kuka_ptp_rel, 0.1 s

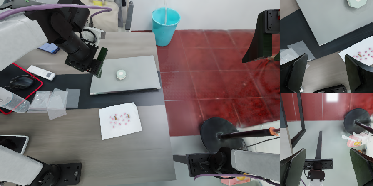R joints -12 86 109 -86 -4 -11, 278 -363 305, 46 -3 -89, -1 -100 2, 87. L joints -22 106 97 -63 0 3, 358 165 151, 28 -13 -95, -43 -90 -1, 74. Camera 59 -2 564, 43 -5 -90, -6 -100 3

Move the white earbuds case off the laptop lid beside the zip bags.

L: PTP_REL {A1 -1.04, A2 2.44, A3 1.73, A4 0.52, A5 0.30, A6 0.33}
